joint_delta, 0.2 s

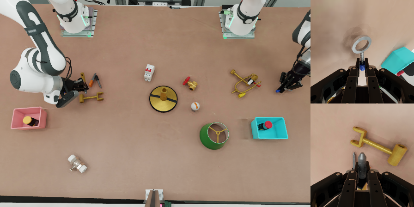R joints -3 20 10 -126 28 127 -41, 467 -378 80, -28 41 -87, 37 -79 -49, 15. L joints 24 23 14 -141 -88 132 20, 438 699 28, 54 -44 -72, 84 21 50, 14. Camera 889 6 1027, -34 -1 -94, -1 100 0

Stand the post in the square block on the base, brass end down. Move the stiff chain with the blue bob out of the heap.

R500503501501500502500485 L505519498515496494512486
